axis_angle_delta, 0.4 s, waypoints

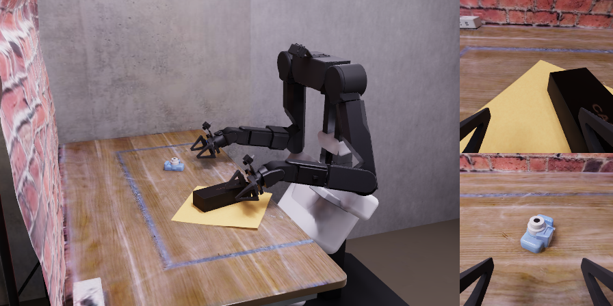R 442 -238 68, 93 -2 -37, -2 -100 0, 99. L 448 229 80, 94 0 -33, 0 -100 2, 99. Camera 1004 1678 791, -33 -88 -34, -94 35 0

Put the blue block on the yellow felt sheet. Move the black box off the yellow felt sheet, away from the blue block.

right position: -0.6 -0.9 0.2; rotation: -0.08 0.89 -0.46 1.8; gripper: 7.9
left position: 0.0 0.1 0.6; rotation: 0.64 0.19 0.74 0.1
